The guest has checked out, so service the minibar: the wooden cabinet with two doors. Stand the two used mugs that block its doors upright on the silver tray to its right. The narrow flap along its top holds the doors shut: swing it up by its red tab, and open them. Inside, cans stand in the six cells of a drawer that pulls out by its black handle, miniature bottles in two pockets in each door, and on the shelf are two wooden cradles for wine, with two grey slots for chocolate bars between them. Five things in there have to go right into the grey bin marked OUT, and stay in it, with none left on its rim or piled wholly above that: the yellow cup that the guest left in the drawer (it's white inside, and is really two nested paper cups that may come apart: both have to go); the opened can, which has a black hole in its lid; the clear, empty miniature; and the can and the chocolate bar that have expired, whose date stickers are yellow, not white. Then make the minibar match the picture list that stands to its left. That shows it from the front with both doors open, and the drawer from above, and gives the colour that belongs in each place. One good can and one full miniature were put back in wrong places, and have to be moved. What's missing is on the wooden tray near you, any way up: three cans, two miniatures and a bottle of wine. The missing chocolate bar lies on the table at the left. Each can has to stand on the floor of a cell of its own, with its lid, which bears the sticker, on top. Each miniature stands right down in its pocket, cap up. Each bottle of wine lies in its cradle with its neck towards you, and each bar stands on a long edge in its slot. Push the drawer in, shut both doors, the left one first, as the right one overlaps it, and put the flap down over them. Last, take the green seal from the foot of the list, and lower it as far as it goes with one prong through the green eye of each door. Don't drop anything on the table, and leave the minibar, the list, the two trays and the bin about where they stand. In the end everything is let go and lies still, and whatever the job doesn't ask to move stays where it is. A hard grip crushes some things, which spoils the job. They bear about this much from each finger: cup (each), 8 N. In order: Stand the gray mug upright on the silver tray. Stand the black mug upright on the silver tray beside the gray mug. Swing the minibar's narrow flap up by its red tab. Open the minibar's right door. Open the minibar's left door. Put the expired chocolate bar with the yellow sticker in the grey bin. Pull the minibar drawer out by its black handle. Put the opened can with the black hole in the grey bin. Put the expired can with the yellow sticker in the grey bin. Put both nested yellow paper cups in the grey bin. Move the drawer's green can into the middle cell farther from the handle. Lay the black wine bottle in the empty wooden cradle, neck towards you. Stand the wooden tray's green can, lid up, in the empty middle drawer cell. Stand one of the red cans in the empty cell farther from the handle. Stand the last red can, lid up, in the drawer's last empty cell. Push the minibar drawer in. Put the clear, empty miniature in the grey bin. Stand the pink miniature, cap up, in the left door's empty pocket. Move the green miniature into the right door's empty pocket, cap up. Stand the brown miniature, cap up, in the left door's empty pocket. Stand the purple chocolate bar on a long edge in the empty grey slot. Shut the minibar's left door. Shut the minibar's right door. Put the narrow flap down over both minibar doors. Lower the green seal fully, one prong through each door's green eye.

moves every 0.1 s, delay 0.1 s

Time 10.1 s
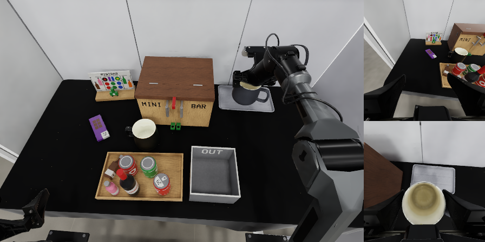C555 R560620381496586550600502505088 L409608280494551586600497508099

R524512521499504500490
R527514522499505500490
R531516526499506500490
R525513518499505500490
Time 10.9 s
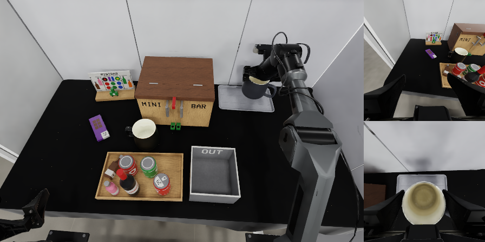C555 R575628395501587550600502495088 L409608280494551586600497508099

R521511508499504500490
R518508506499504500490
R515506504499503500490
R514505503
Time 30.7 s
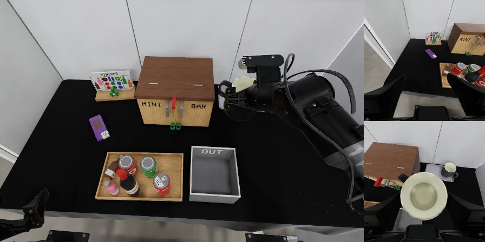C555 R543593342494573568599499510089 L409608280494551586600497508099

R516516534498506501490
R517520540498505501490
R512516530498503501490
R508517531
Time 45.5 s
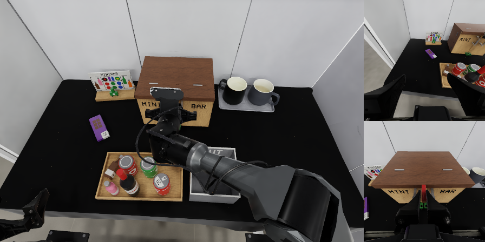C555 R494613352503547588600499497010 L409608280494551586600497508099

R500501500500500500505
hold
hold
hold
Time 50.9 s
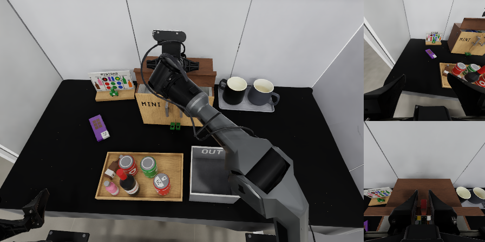C555 R495591378502548588600499498023 L409608280494551586600497508099

R491481458499496499500
R483487463499490499500
R477494469498485500500
R471504474497481500500
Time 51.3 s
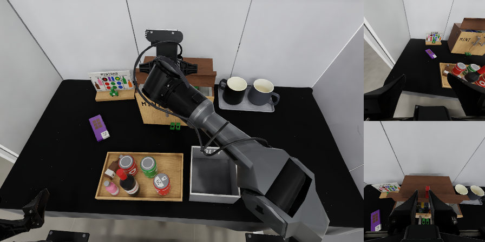C555 R491585366496548587600500504023 L409608280494551586600497508099

R465510476497478500500
R463516475496477500500
R461520473496476500500
R472515479497483500500
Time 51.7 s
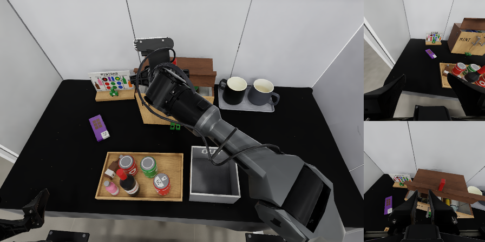C555 R481588359477552582597502526023 L409608280494551586600497508099

R474515478498483501500
R473517475497482502500
R477514478498484502500
R475515475498483503500
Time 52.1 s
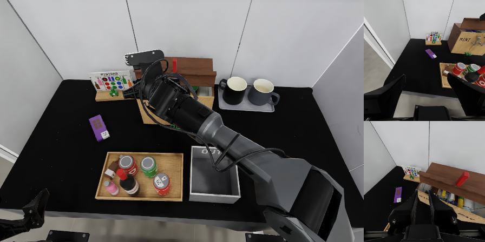C555 R473594353462555574590505542023 L409608280494551586600497508099

R474517472499482505500
R478514475499485504500
R478515472500484506500
R477517469501483508500
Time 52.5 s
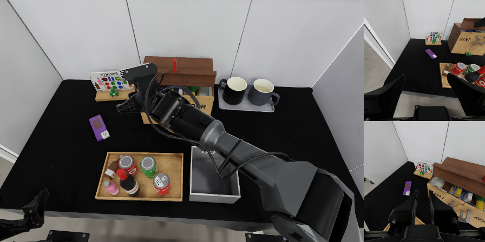C555 R466599346448555566582510557023 L409608280494551586600497508099

R482513474502485508500
R487515474505487510500
R492517472509488512500
R498515477512491511500
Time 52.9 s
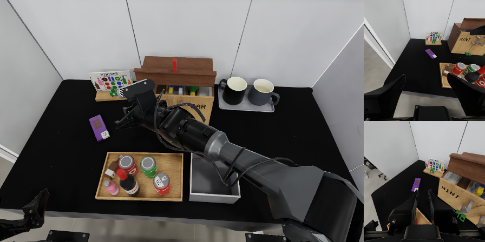C555 R461605339434548558571516568023 L409608280494551586600497508099

R506511487512498507500
R516510494516504506500
R529510502519510502500
R539513507520515498500
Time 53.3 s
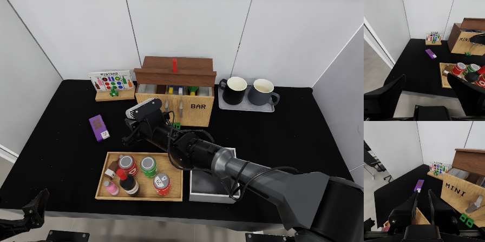C555 R463611334428535560567512573023 L409608280494551586600497508099

R530508506514511497500
R531506507510512498500
R534506509508513498500
R531506508507512498500
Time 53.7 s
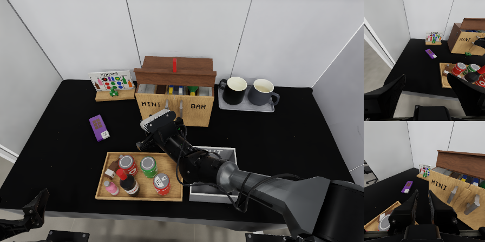C555 R474614337438526574577500564023 L409608280494551586600497508099

R535508509504514498500
R537509510502515499500
R531508508501512500500
R531508508500512500500
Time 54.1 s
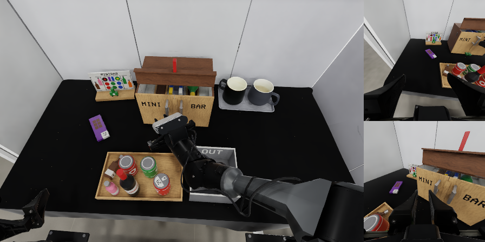C555 R484616340450524583585496552023 L409608280494551586600497508099

R529507507500511500500
R528507506500511500500
R525506505500510500500
R518504503500506500500
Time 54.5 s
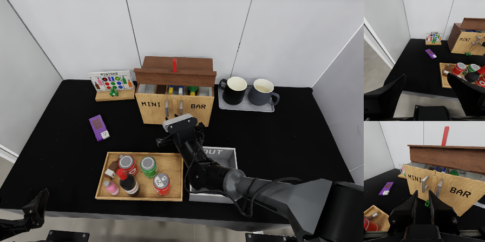C555 R492618342460524588591497542023 L409608280494551586600497508099

R516504502500505500500
R515503501500505500500
R515504501500505500500
R515504501499505500500
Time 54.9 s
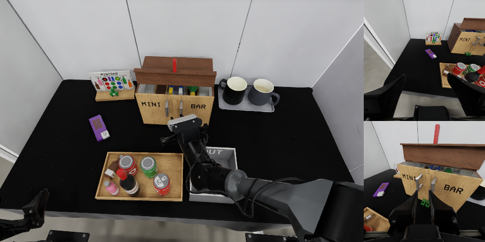C555 R495619343464524590593498537023 L409608280494551586600497508099

R515504501499505500500
R515504501499505500500
R513503501500504499500
R510502500500503499500
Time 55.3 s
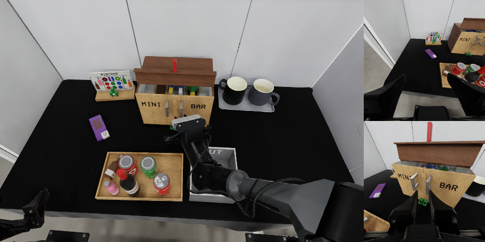C555 R499620343468525591594500533023 L409608280494551586600497508099

R507501500
R506502499
R505501499
R505501499
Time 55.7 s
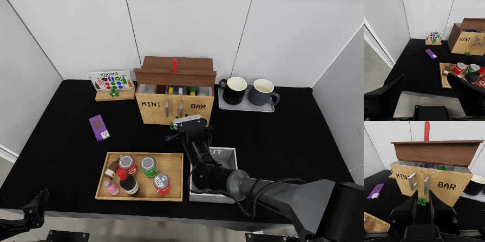C555 R500620344469526592595500532023 L409608280494551586600497508099

R504501499
R503501500
hold
hold
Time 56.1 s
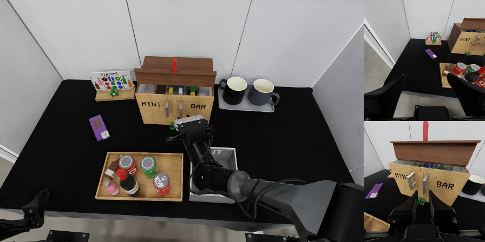C555 R501621343470526592595499531023 L409608280494551586600497508099

hold
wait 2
R497502507
R494503513
R492504517
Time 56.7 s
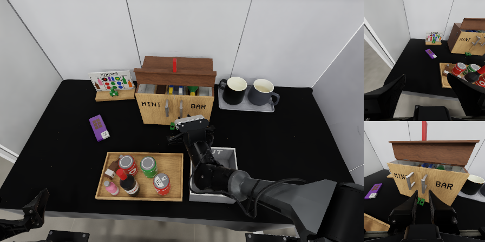C555 R501621344471526592595499531023 L409608280494551586600497508099

R491503514
R491504512
R491504510
R491504510
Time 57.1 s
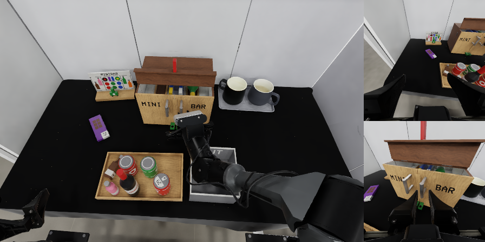C555 R501621349472525593595498530023 L409608280494551586600497508099

R491504509
R491504509
R491504509499498500500
R492504507
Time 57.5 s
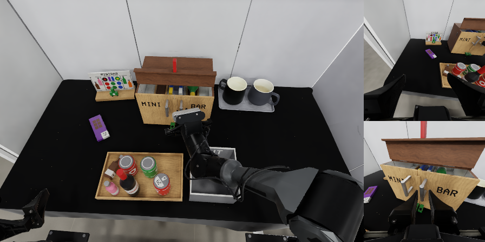C555 R500622351471525593595498530023 L409608280494551586600497508099

R493504505
R493503503
R494503502499499501495
R494503501499499501495
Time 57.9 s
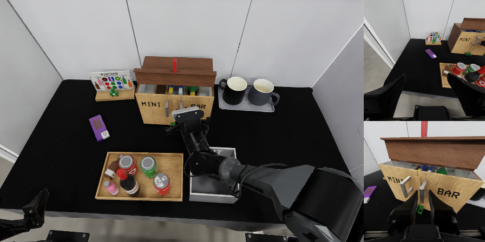C555 R499622352471525593595497530022 L409608280494551586600497508099

R494503501499499501493
R495502501499499501493
R496501500500499500493
R497500499500499500494
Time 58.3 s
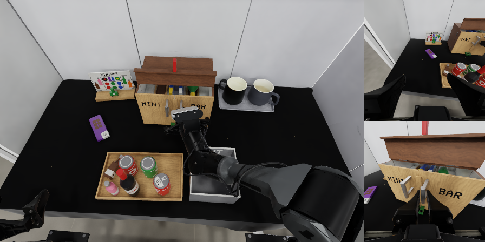C555 R498623353471525592595498531014 L409608280494551586600497508099

R499500499500499500495
R499500499500500500495
R499500499500500500495
R499500500500499500495
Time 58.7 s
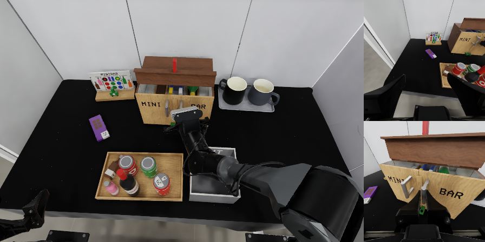C555 R498623353470525592595498531010 L409608280494551586600497508099

R500500500500500500506
hold
hold
hold
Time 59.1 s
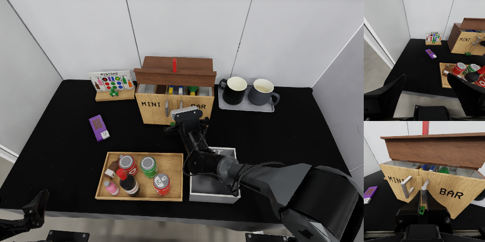C555 R498623353470525592595498531010 L409608280494551586600497508099

R510500490500498500500
R519500479500496500500
R529501471500494499500
R536501470500494499500
R532501476500495500500
